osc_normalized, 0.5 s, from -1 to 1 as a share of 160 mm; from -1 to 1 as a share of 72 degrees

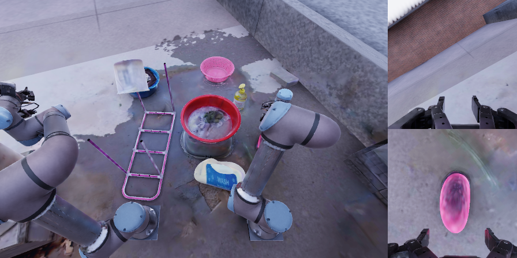R 590 -475 165, 0 -5 -100, 32 94 -5, 88. L 539 889 596, 84 45 -31, 25 -82 -52, 48. Camera -109 18 1215, 54 2 -84, 0 -100 -3

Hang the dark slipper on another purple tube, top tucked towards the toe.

[0.001, 0.001, -0.007, -0.002, -0.002, 0.002, -1.00, 0.000, 0.000, 0.000, 0.000, 0.000, 0.000, -0.09]
